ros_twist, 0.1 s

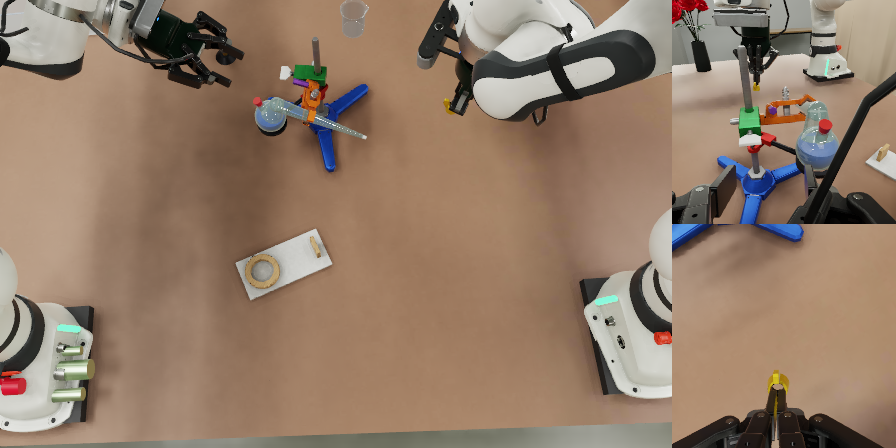R 380 -249 140, 8 6 -99, 87 -49 4, 4. L 447 162 190, -34 -87 -36, -93 36 1, 61. Camera -185 -6 1067, 34 0 -94, -5 -100 -2

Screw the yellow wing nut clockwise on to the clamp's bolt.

right_twist: {linear: {x: -0.015, y: 0.124, z: 0.071}, angular: {x: 0.16, y: -0.02, z: -0.21}}
right_gripper: {position: 0.000}
left_twist: {linear: {x: 0.000, y: 0.000, z: 0.000}, angular: {x: 0.00, y: 0.00, z: 0.00}}
left_gripper: {position: 0.060}
